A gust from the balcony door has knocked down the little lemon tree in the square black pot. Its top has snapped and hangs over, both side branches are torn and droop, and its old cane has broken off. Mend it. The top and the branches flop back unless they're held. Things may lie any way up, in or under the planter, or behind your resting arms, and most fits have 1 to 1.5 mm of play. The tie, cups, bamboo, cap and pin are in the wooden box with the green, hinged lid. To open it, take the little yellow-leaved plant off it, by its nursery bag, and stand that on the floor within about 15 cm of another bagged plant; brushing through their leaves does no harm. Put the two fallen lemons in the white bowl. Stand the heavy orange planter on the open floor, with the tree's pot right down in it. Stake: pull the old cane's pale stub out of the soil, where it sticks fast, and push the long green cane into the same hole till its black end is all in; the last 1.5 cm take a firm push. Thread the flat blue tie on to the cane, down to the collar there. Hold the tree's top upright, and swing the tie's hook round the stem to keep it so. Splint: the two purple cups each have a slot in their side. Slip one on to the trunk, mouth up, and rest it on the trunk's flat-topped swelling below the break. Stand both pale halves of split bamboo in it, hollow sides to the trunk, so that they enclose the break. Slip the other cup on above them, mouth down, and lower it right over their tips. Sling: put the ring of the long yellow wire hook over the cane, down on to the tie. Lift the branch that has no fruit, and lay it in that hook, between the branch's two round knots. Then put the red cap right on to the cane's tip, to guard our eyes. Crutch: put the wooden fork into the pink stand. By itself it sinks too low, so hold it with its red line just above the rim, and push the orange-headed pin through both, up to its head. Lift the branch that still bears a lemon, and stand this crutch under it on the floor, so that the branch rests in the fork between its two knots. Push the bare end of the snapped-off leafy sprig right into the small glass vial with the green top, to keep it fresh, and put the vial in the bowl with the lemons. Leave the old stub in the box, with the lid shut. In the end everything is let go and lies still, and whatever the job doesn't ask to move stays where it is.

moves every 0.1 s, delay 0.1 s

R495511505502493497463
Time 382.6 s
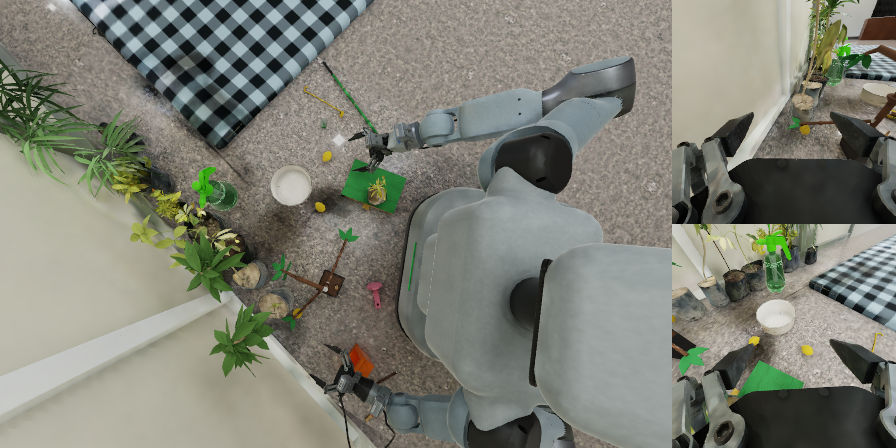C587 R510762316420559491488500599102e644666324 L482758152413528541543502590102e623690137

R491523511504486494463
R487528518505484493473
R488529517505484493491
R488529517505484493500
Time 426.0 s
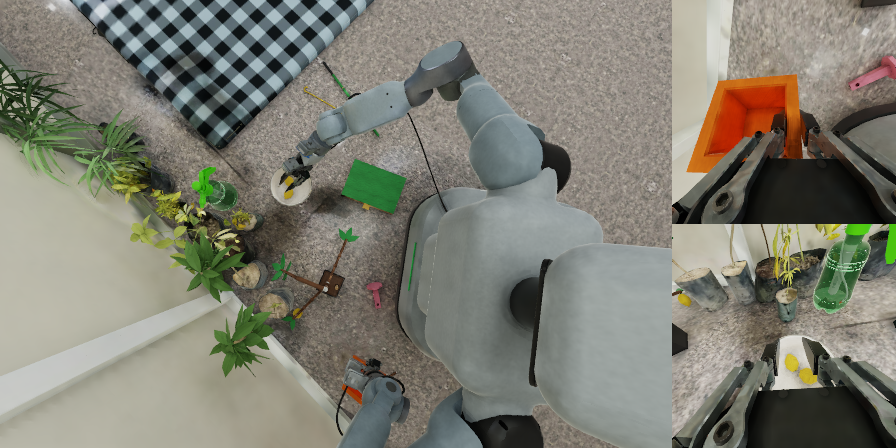C587 R453782292441562449436503577033e573685345 L525768143496599489541512591017e489614131

R524491530499491502500
R516494520499494502500
R516495520500494502500
R522491520498491502500
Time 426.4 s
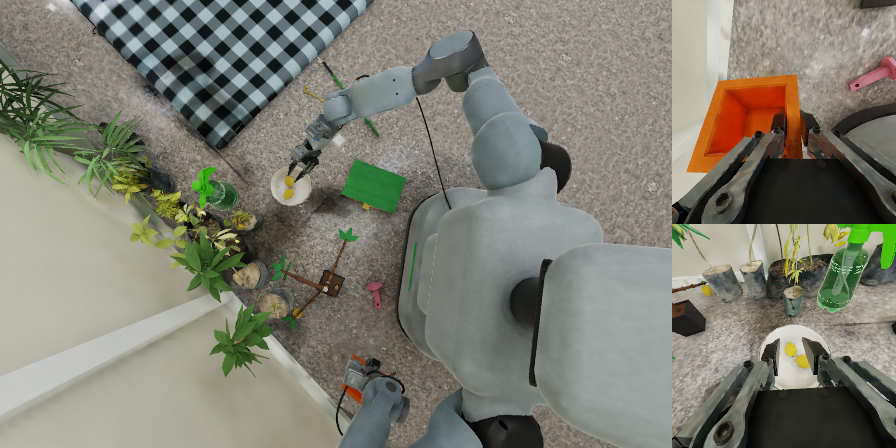C587 R461778300446559441428502569033e576681348 L525768143496599489541511591017e489614131

R525491529499491501500
R516494521500494501500
R514492520499494502500
R520489521498491502500
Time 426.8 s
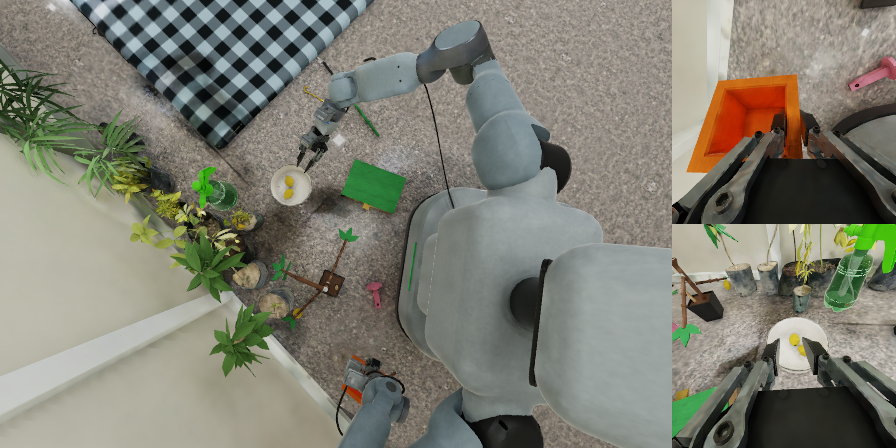C587 R470775308452557433420502559033e578677350 L525768143496599489540511591017e489614131

R521490529499491502500
R514493521500494502500
R511495517500496502500
R513494514499495502500
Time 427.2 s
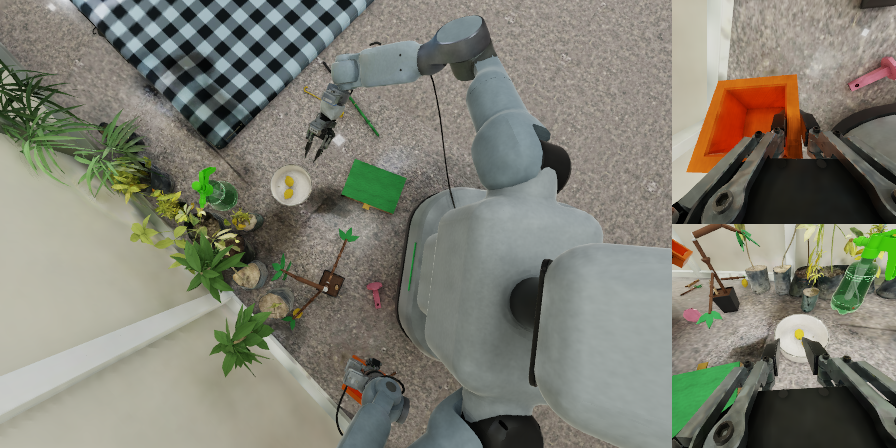C587 R478771316459554427413501550033e578675351 L525768143496599489541511591017e489614131

R511495515499495501500
R508495513500496501500
R505496509500498501500
R505497507500498501500e501504498
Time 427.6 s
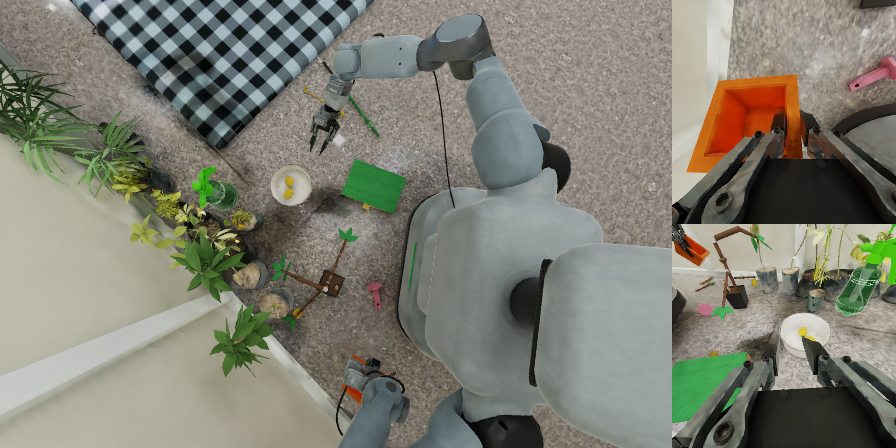C587 R482769320463553424410500544033e577675352 L525768143496599489541511591017e489614131

R505497507500498501500e501505497
R505498505499498501500
R506499505
R504498505500498500500
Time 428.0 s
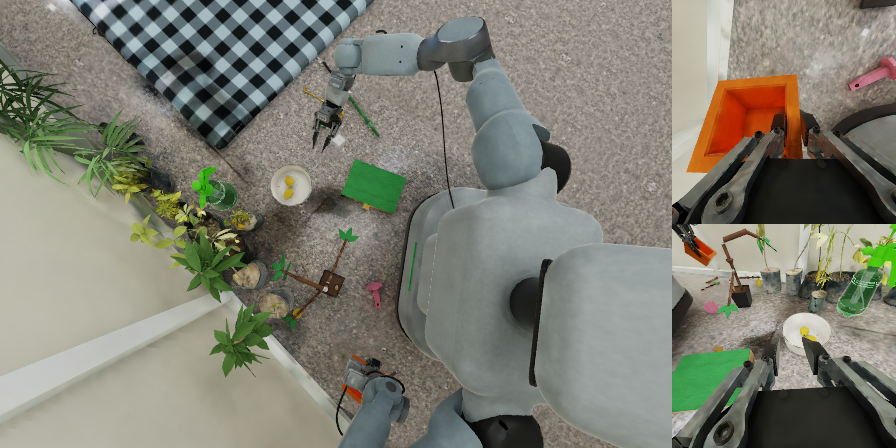C587 R485768323465552422409500541033e577676351 L525768143496599489541511591017e489614131

R503498504
R500499502
hold
hold
